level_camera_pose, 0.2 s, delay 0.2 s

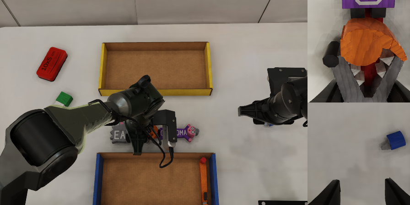R 260 729 276, 1 99 17, 100 0 -1, 39. L -71 827 269, -20 98 -1, 2 -1 -100, 44. Camera 857, -2 92 40, 100 2 0
R565682319501599517600500499039 L482707317480598499502499400044

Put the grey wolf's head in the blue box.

R565682319501599517600500499040 L484689310483599498502498400000
